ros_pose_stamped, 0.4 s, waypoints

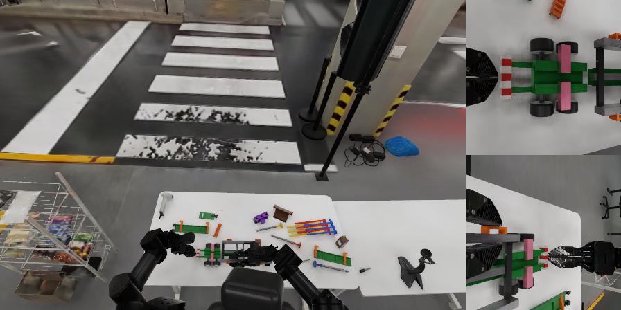R 371 31 80, 1 87 -49, 100 -2 -1, 22. L 432 247 32, 0 -50 -86, -100 2 0, 0. Camera -95 78 1398, 69 -4 -72, -2 -100 3
right_pose: {position: {x: 0.3712, y: 0.0307, z: 0.0804}, orientation: {x: -0.619, y: -0.604, z: -0.357, w: 0.355}}
right_gripper: {position: 0.0223}
left_pose: {position: {x: 0.4317, y: 0.2472, z: 0.0325}, orientation: {x: 0.677, y: -0.689, z: 0.185, w: 0.184}}
left_gripper: {position: 0.0000}

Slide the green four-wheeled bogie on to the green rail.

right_pose: {position: {x: 0.3711, y: 0.0308, z: 0.0803}, orientation: {x: -0.618, y: -0.604, z: -0.357, w: 0.354}}
right_gripper: {position: 0.0000}
left_pose: {position: {x: 0.4309, y: 0.2333, z: 0.0323}, orientation: {x: 0.677, y: -0.688, z: 0.185, w: 0.185}}
